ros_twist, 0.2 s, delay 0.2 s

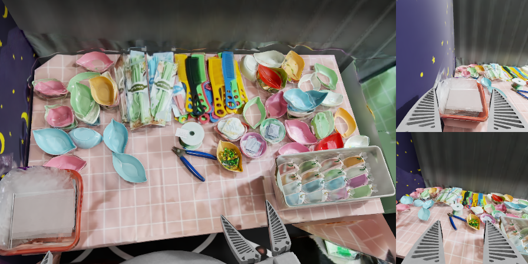R 393 -195 212, 88 16 -45, 19 -98 2, 96. L 348 270 252, 92 0 -38, 0 -100 1, 119. Camera 314 -5 941, 36 -14 -92, -12 -99 10

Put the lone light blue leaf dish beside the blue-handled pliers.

right_twist: {linear: {x: 0.138, y: 0.218, z: -0.108}, angular: {x: -0.05, y: 0.20, z: 0.52}}
right_gripper: {position: 0.098}
left_twist: {linear: {x: 0.000, y: 0.000, z: 0.000}, angular: {x: 0.00, y: 0.00, z: 0.00}}
left_gripper: {position: 0.119}
